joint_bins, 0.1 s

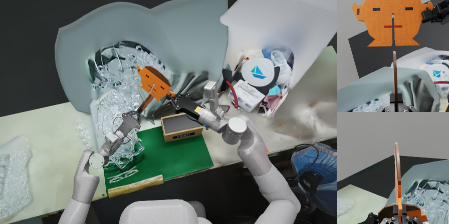R joints 31 39 -23 -114 69 33 6, 498 -38 392, 60 80 -2, 78 -59 -22, 4. L joints -8 30 20 -99 -23 -14 -21, 513 83 262, 69 -67 28, -63 -74 -23, 4. Camera 73 -12 1133, 44 -2 -90, -6 -100 -1

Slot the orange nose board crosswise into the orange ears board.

127 128 127 128 127 127 129 0 128 128 128 128 128 128 128 0
